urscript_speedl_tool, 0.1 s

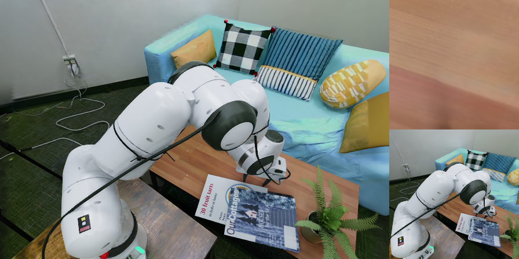R 271 874 477, 1 100 0, 96 -1 -27, 80. Camera 887, -1 73 69, 100 1 0

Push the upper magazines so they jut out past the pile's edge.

speedl(in_tool([-0.045, 0.005, 0.006, 0.00, 0.00, 0.00]), a=5)
rq_move(5)
